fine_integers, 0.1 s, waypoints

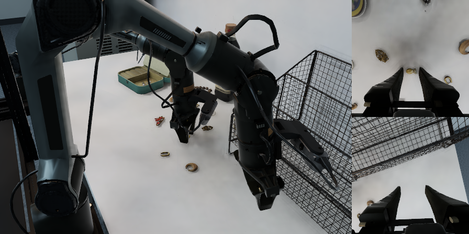R 315 -411 89, 17 -6 -98, -34 -94 0, 59. L 337 -103 13, 6 -6 -100, -77 -64 0, 35. Camera -8 -715 507, 38 76 -53, 89 -45 0
31533,-41145,8939,30520,-5288,2827,5867,33659,-10328,1265,28120,-13144,1207,3519

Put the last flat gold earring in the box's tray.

31495,-41137,8905,30501,-5263,2860,5953,33646,-10192,863,28096,-13011,1365,2117
